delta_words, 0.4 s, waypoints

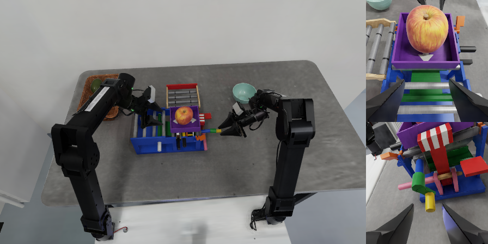R 158 777 487, -86 47 -21, -5 33 94, 40. L -104 694 502, 71 71 4, 6 -1 -100, 61. Camera 865, -1 82 57, 100 1 0

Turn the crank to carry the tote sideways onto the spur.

R left 7 down 1 tipaway 1 close 1 L right 0 tipaway 0 close 1
